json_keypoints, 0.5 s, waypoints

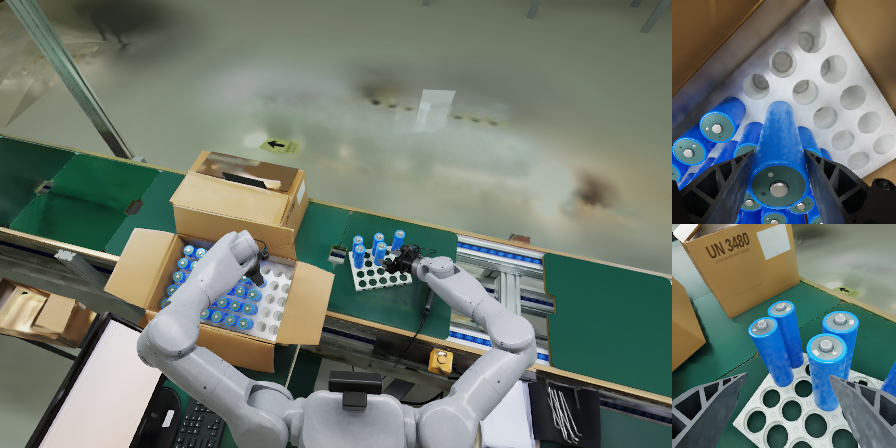R 586 -112 174, 53 66 -53, 68 -71 -20, 63. L 449 353 229, 17 5 -98, -75 -64 -16, 39. Camera -82 30 1354, 56 4 -83, 6 -100 0
{"right": {"points": [522.4, -191.3, 237.4, 558.4, -82.9, 182.0, 614.3, -141.7, 165.3]}, "left": {"points": [429.0, 346.5, 347.5, 426.6, 333.7, 224.6, 471.2, 371.7, 234.1]}}

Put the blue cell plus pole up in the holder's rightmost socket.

{"right": {"points": [453.7, -161.5, 271.6, 489.8, -39.9, 267.0, 535.2, -83.7, 213.2]}, "left": {"points": [412.8, 391.4, 437.6, 417.2, 349.3, 324.9, 430.8, 363.6, 321.9]}}
